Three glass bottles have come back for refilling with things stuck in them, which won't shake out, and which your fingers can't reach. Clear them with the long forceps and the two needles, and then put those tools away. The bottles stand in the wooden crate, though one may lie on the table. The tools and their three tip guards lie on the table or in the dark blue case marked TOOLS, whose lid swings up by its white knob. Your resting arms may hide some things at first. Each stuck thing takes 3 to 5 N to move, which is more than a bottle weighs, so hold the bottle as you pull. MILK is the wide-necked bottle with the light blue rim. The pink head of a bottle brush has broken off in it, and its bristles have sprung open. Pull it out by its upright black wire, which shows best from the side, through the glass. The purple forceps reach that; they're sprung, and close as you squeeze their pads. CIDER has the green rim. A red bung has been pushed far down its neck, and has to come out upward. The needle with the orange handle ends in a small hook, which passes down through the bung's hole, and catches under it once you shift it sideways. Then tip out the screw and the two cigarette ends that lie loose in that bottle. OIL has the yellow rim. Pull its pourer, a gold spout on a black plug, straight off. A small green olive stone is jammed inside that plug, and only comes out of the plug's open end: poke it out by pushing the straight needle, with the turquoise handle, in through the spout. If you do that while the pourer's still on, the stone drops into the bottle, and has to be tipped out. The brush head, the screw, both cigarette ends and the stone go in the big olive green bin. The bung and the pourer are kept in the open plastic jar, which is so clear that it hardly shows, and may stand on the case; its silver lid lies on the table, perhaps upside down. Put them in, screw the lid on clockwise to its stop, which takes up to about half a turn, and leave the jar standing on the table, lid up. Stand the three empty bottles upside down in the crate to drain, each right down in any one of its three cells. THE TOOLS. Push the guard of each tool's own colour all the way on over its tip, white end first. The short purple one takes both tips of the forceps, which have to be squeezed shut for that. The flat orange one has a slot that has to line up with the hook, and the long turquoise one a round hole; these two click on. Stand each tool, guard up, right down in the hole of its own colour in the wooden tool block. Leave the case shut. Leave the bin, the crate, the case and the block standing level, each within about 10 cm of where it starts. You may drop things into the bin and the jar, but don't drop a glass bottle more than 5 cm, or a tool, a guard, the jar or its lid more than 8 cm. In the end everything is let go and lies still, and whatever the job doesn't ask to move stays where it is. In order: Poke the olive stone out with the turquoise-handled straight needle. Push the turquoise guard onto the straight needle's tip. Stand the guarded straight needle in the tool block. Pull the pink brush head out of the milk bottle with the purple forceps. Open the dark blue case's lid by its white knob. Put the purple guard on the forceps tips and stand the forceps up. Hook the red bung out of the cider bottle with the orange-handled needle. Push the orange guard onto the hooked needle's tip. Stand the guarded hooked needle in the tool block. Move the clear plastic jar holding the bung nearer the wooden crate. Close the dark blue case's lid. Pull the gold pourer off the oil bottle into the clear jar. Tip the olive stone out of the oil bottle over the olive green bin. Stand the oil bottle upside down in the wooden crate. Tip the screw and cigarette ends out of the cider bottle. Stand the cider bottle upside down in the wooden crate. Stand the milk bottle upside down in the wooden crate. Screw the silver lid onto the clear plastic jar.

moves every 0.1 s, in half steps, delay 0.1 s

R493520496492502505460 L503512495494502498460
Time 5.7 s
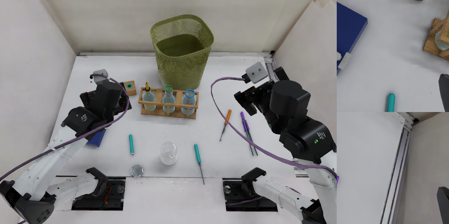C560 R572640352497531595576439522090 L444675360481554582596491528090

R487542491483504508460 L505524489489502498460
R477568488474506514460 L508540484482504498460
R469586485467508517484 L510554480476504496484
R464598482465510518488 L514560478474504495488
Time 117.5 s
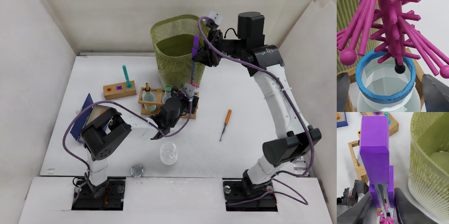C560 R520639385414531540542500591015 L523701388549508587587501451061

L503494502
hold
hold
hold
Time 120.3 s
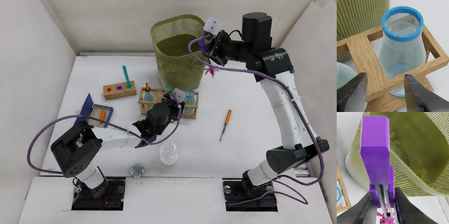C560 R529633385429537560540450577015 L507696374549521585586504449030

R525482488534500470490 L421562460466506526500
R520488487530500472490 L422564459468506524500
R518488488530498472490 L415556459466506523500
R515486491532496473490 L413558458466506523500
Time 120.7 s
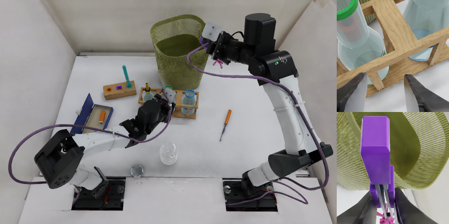C560 R532631385433536564534437570015 L498699372548532582585505448030

R512486493531496475490 L417562458466506523500
R508484495532494476490 L411564457463506524500
R503482495535490475490 L411564454462508525500
R501480496533490479490 L412562455465508525500
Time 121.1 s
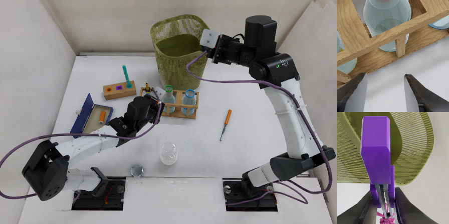C560 R533629385435535567524426563015 L485702369544547577585504448030

R498478499535488480490 L411556454465508525500
R494478501535486482490 L413554453463508524500
R493482500534484484490 L419550457464508522500
R487486501532480487490 L416542460467506521500
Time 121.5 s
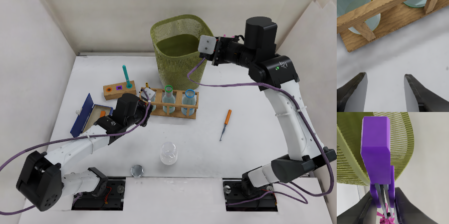C560 R532628386434532568514416553015 L471708365538562569586505449030

R481486500531478489490 L417530465471506519500
R481486500527478491490 L426516474476506515500
R477492499525476495490 L424512477477506514500
R476496501522474495490 L424514474474506514500
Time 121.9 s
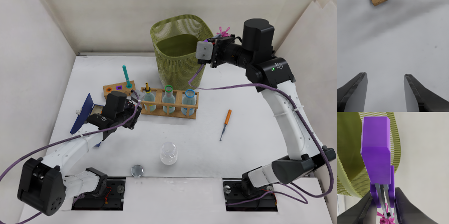C560 R529627388429528565506411545015 L457711363531573561586506450030

R479504503519476496490 L428516475475506512500
R478508507519474496490 L426520471474506514500
R474514511518474498490 L424526470471506515500
R474520511514474497490 L430528471471506512500
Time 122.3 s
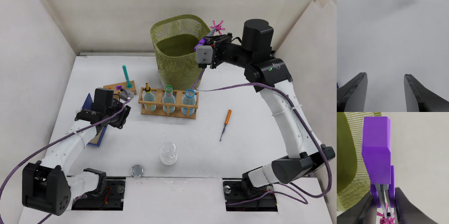C560 R526627389423523559501407537015 L444712361524580555587507452030

R469526515513472499490 L428530468468508513500
R466528516513470499490 L427530465466510511500
R469528515512472500490 L436526466469510511500
R467530514512470500490 L433526464467508510500
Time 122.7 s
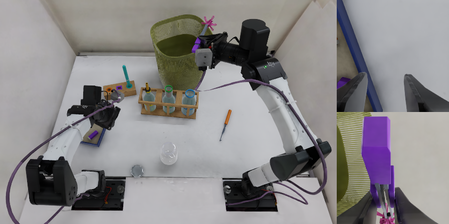C560 R522629391416520550497405532015 L431716359516588544588507453030

R466528511511470502490 L437526461467510507500
R471526508511472502490 L443522463471508505500
R474528507509474501490 L449522465472508503500
R478526505506476502490 L461520468475510503500
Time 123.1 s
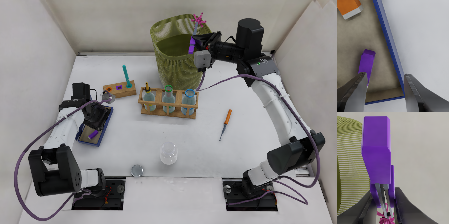C560 R518631393410516541495404527015 L420718355512594533588506453030

R481524504506480502490 L466516471477510502500
R483526504504482501490 L471514474480508501500
R488524500503486499490 L482512476484506499500
R490524501500488500490 L484510477484506499500
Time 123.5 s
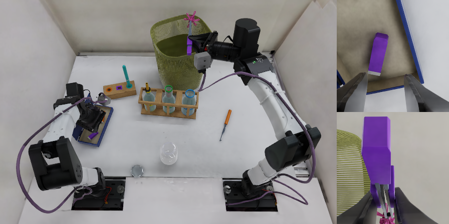C560 R515632394407513534494403522015 L415720353511596527587504451030

R494526501498490499490 L485510479486504500500
R493528503498490499490 L484510480486504500500
R495530504497492498490 L485512479486502500500
R495530504497492498490 L484512477484502499500
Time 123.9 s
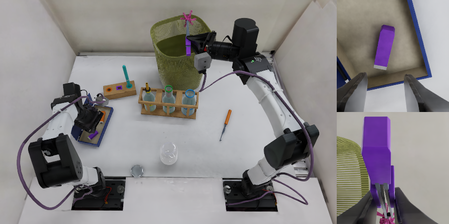C560 R514633395406513531494402521015 L412720353510596524586504450030

R495528504497492498490 L485510479484502499500
R496524502498494499490 L489508481486502500500
R499520502 L496508483488502500500
R501518498 L499508483489502498500
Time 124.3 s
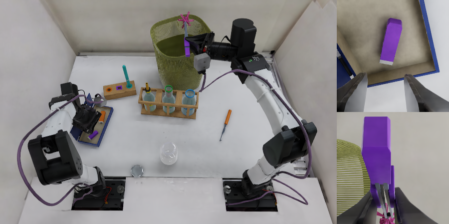C560 R513634395405513529493402521015 L410720352509597522587503450030

R501518498 L502508482489502498500
R503522499 L502508482489502498500
R503520499 L502508482489502498500
R503514499 L503506485491502499500
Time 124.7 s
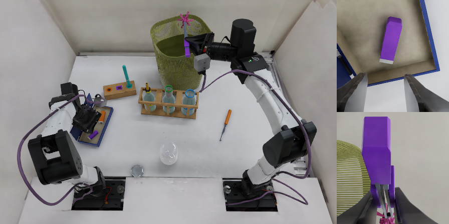C560 R513636395405513528493403521015 L410721351510597520586502449030

R501506498 L500504488
L499500494
hold
hold
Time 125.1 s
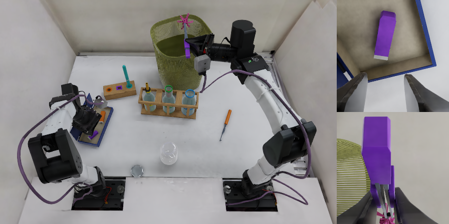C560 R514636395405513528493403521015 L410721350510598517586500449030

hold
hold
R501502498497500501514
hold
hold
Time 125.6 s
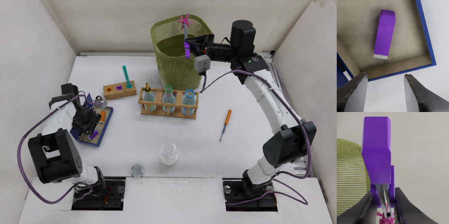C560 R514636395405513527493403522027 L410721350510598517586500449030

R501498498500500500489
R501498498500500500488
R501498498500500500490
hold
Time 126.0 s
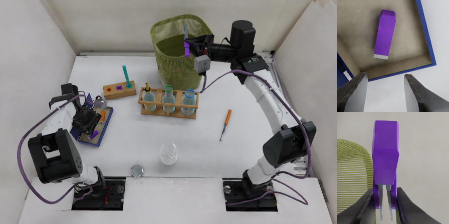C560 R514637395405513527492403522018 L410721350510598517586500449030

hold
hold
hold
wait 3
R500498500500500500482
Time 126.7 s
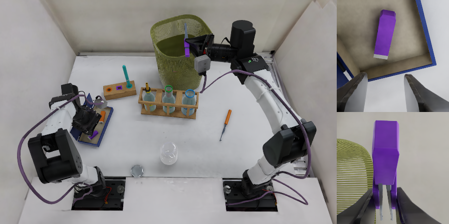C560 R514637395405514527492403522016 L410721350510598517586500449030

R500498500500500500482
R500498500500500500487
R500498500500500500487
R500496500500500500487
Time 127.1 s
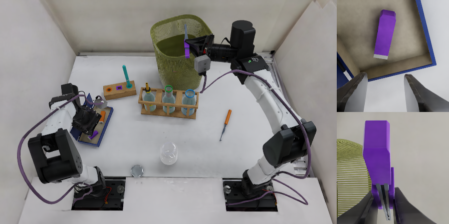C560 R514637395405514527492403522014 L410721350510598517586500449030

R500496500
R500496500
R500494500
R500494500
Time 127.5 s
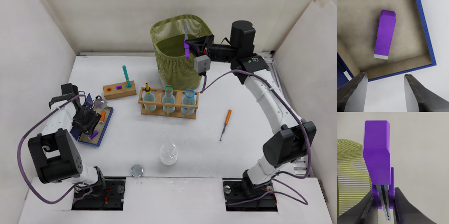C560 R514637395405514527492403523014 L410721350510598517586500449030

R500494500
R500494500
R500494500
R500496500
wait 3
L502500497492504509500
L504500493484508518500
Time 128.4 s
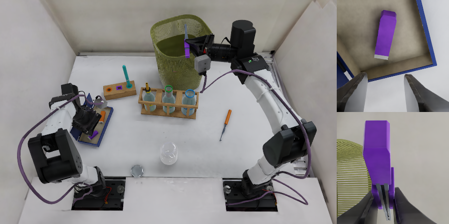C560 R514636395405514527492403522014 L410721350510598517586501449030

L509502494474514526500
L517508489465518528500
L514514483459518530500
L509518479455516533500
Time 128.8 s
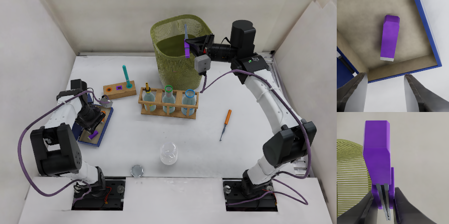C560 R514636395405514527492403522014 L412722353497600505579505439030

L498522477452512533500
L488524478450510532500
L479526477455506528500
L476524475461504523500
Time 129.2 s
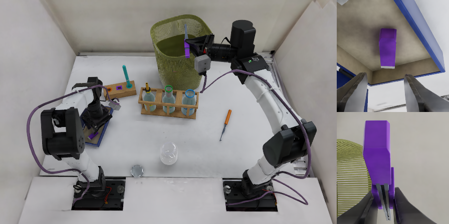C560 R514636395405514527492403522014 L412727354486598489575503434030

L480516472470504516500
L489512474478502512500
L495510475485502509500
L498512477487502506500
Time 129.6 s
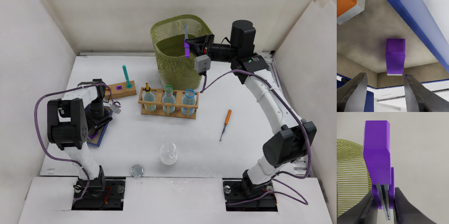C560 R514636395405514527492403522014 L409730353481596481574502433030

L500516478490502505500
L501518479490502505500
L500520478490502505500
L500522474488502504500
